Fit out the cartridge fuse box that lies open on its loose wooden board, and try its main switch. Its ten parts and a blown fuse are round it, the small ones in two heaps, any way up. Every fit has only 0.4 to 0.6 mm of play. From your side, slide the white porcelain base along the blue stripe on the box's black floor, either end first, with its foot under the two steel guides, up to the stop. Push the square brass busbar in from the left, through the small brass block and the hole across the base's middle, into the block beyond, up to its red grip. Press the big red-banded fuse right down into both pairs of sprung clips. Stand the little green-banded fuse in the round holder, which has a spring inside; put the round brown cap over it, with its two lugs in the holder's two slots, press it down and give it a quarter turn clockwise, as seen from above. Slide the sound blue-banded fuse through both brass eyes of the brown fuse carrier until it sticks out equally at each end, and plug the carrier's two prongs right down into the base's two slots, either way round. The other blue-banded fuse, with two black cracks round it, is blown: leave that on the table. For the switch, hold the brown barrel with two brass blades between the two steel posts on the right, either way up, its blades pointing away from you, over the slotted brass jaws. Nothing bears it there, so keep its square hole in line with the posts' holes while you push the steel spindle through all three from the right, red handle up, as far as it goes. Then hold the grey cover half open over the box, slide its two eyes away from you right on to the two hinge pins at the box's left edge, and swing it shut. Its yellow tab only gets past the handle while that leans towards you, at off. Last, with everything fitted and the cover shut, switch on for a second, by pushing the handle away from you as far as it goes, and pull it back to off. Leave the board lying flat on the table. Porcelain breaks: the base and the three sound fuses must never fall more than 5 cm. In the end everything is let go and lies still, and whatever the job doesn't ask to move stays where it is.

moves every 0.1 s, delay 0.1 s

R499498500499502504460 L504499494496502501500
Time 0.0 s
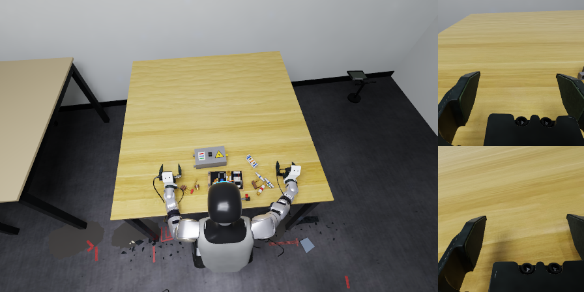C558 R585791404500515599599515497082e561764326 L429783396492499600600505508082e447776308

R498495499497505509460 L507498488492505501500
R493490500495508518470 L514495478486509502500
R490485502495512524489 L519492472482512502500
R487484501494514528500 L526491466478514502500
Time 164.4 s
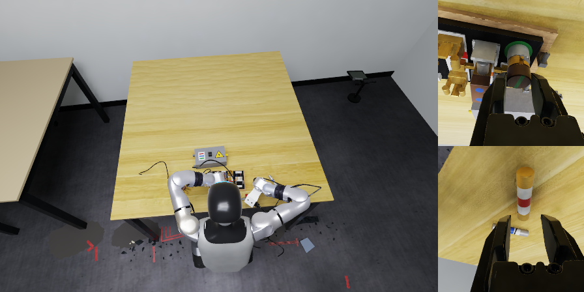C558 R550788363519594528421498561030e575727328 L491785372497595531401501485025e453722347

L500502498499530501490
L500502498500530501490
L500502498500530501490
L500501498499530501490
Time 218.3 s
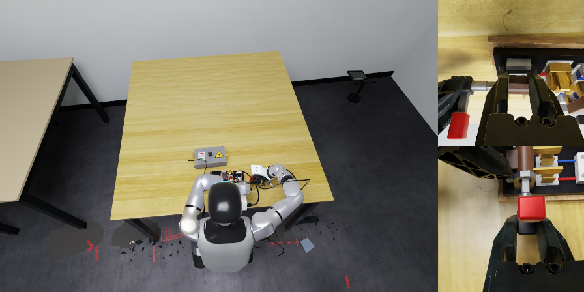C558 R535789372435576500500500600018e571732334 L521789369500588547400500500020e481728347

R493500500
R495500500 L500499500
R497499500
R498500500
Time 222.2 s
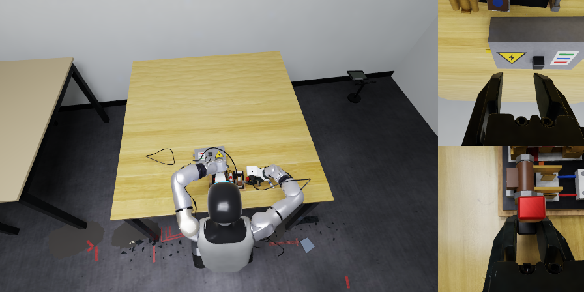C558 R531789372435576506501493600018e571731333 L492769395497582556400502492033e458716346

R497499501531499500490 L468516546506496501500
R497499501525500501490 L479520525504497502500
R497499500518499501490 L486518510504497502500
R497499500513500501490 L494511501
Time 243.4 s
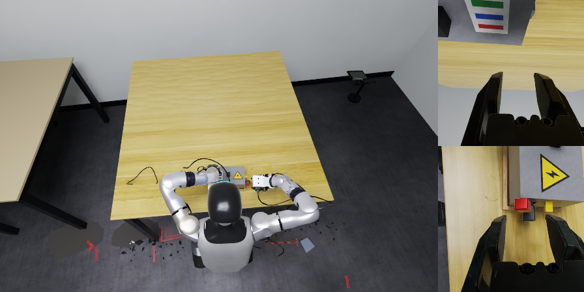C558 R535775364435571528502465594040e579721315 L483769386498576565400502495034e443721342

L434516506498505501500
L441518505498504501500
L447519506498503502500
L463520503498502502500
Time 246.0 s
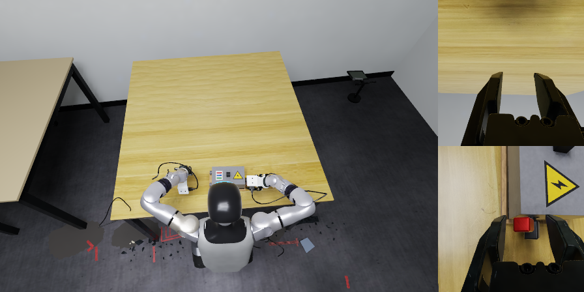C558 R529780367435571526502467594040e577724322 L451778390501577564400502499034e428722328

R502491513495500500500
R502492514493500500500
R503492516492501500500
R503492517492501500500
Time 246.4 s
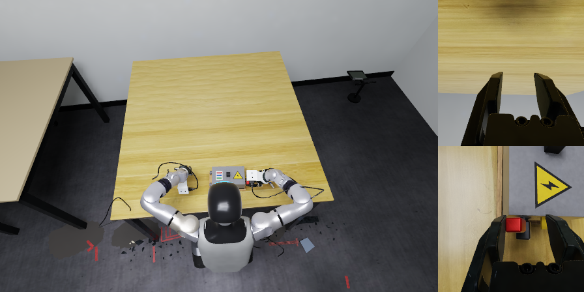C558 R529779370434573519500475597040e576725326 L451778390501577564400502499034e428722328

R503493517491502500500
R503494518491502500500
R503495518491502500500
R504495518492502500500
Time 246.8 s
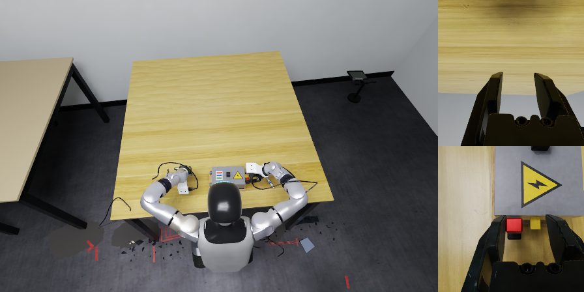C558 R529778374435575509500488599040e572726331 L451778390501577564400502499034e428722328

R503494514495502500500
R504494513497502500500
R502495512497501500500
R502496512497501500500
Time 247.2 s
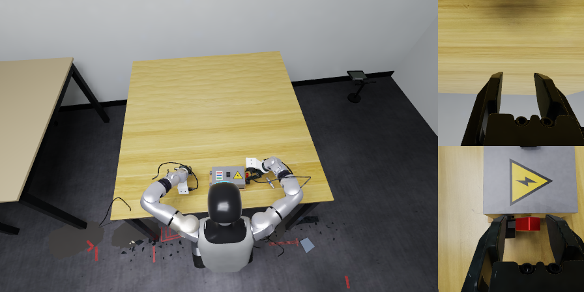C558 R529779378435576503501497600040e569728336 L451778390501577564400502499034e428722328

R503497512496501500500
R503497511496501501500
R501497509
R503495506
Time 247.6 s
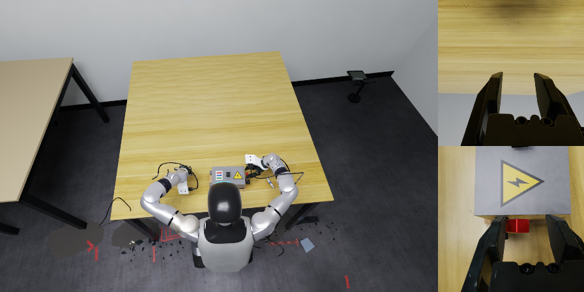C558 R529780380435576497500504600040e565730340 L451778390501577564400502499034e428722328

R503495505
R502496505
R502496505
R502496505
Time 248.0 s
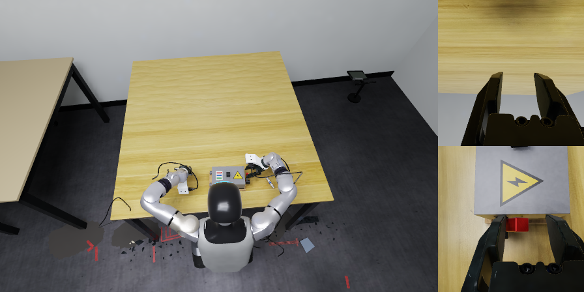C558 R529779380434575496500505600040e564730340 L451778390501577564400502499034e428722328

R502496504
R501497504
R501497503
R501498503
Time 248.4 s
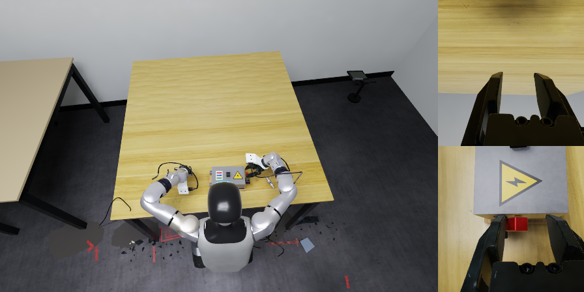C558 R529779381434575497500505600041e564730340 L451778390501577564400502499034e428722328

R501498502
R501499502
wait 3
R501499494
R501499488
R498504486
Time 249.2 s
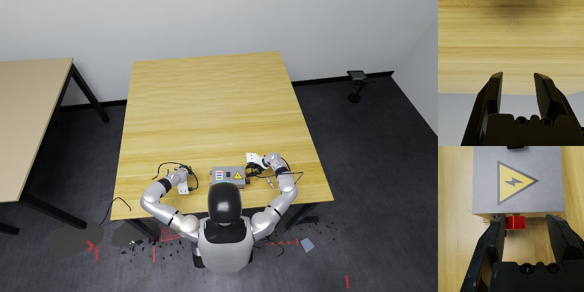C558 R530778381434575501503502600041e565730340 L451778390501577564400502499034e428722328

R495509485497497499500
R494512487497496499500
R498513488496497499500
R498510486496497500500
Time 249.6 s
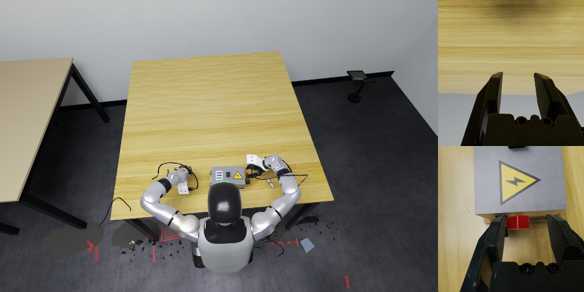C558 R530778380435576503505500600041e568728337 L451778390501577564400502499034e428722328

R497507484497496500500
R497504483499496500500
R496504483501496500500
R496502482503496500500
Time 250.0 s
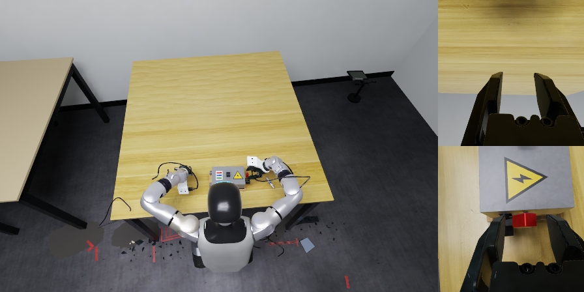C558 R530779378435575505505498600041e569728335 L451778390501577564400502499034e428722328

R495501480504496500500
R494502477505495499500
R493502476506495499500
R492504475507495500500
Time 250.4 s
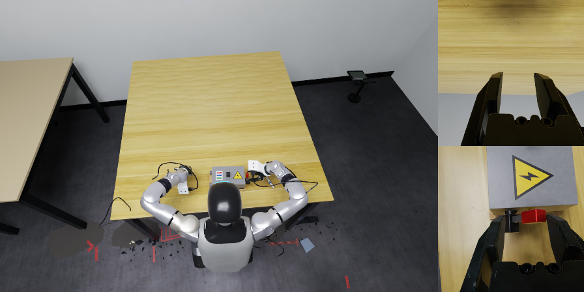C558 R531777375435575513506488599041e573725330 L451778390501577564400502499034e428722328

R492505473507495500500
R492508473506495500500
R492510473505494499500
R493512474504495499500
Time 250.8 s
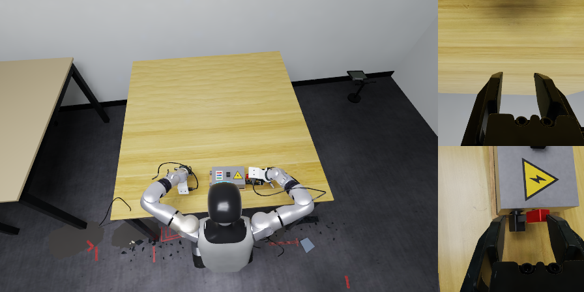C558 R531776371436572525507473596041e577723323 L451778390501577564400502499034e428722328

R493514474504494500500
R493515475502494500500
R493516476500494499500
R493515477496495499500
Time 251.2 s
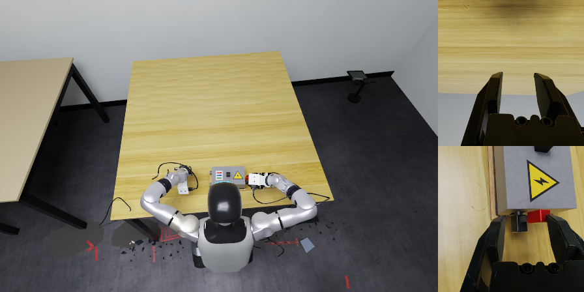C558 R531776369436568534507461592041e578723319 L451778390501577564400502499034e428722328

R494515479494495499500
R494515480492495500500
R494515480491495500500
R494514482491495499500
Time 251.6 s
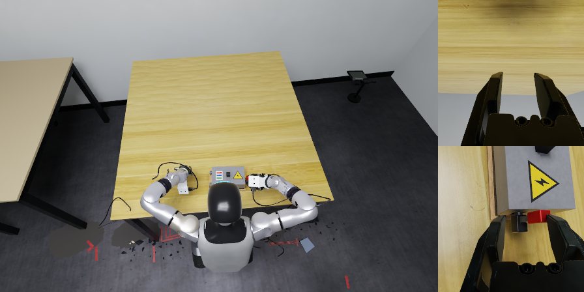C558 R531776368436567537507457590041e578722317 L451778390501577564400502499034e428722328

R495513485491495499500
R499509485492495499500
R501506484492495499500
R504503482492496499500
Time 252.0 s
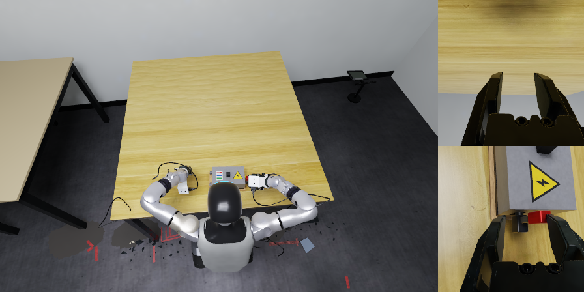C558 R531776368435568534505459591041e578722317 L451778390501577564400502499034e428722328

R507499484493498499500
R509495487495499500500
R508491490497499501500
R502492493
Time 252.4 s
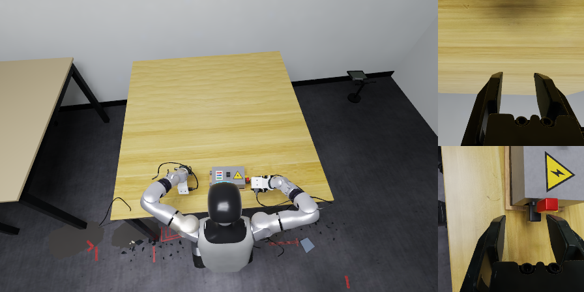C558 R535776363437572529502465594041e579721314 L451778390501577564400502499034e428722328

R498495496
R496498497
R497498498
R497499498
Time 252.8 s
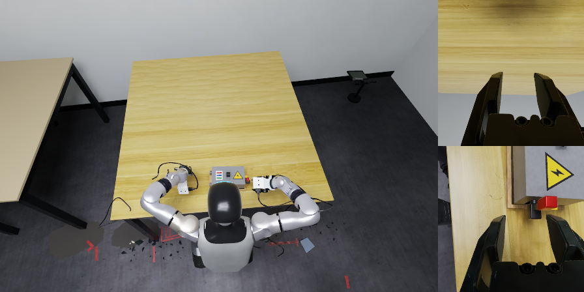C558 R535775362436572528502465594041e579720313 L451778390501577564400502499034e428722328

R497499498
R497499498
R498500498
R499500498
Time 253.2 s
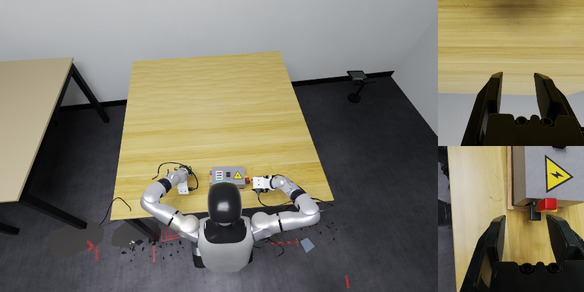C558 R535774362435571528502465594041e579720313 L451778390501577564400502499034e428722328

hold
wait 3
R500499507497500500500
R500498512494500500500
R502497517493501500500
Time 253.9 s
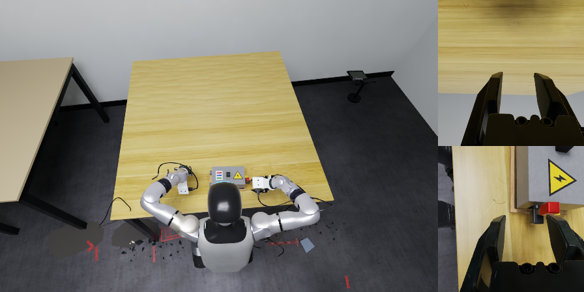C558 R534774362434571524500468595041e579721314 L451778390501577564400502499034e428722328

R503496514494501500500
R503496512495501500500
R503497512496501500500
R502497512496501500500
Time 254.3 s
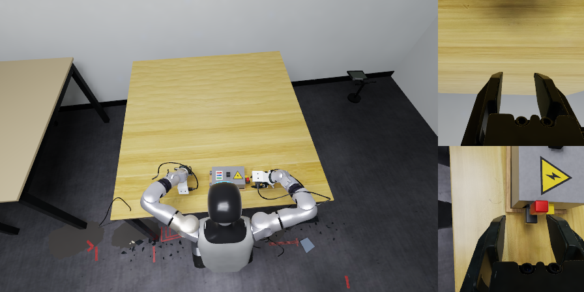C558 R534774366434573518500476597041e578722319 L451778390501577564400502499034e428722328

R501496512497501500500
R502495512497502500500
R502496509
R501497506
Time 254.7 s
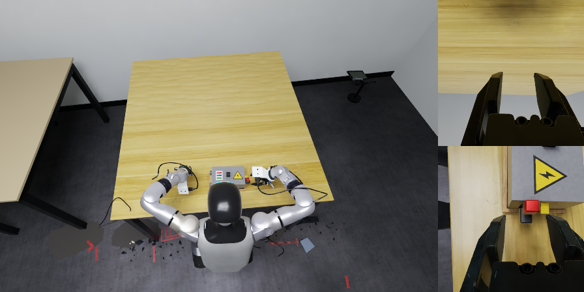C558 R534773369434574515501481598041e577723322 L451778390501577564400502499034e428722328

R500497504
R500497504
R500497504
R500497504
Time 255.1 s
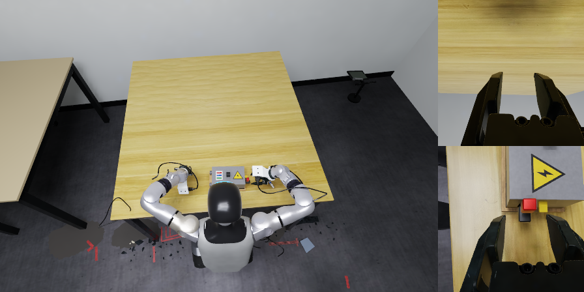C558 R535773369435574515502482598041e577723323 L451778390501577564400502499034e428722328

R500497503
R500499501
hold
hold
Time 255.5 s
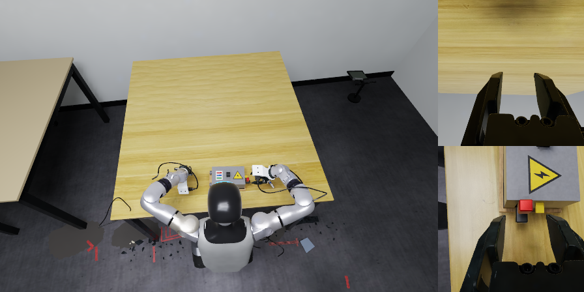C558 R535773370434574515502481598041e576723323 L451778390501577564400502499034e428722328

hold
R496505502
R492509503
R490513503
R492515502
R494514501
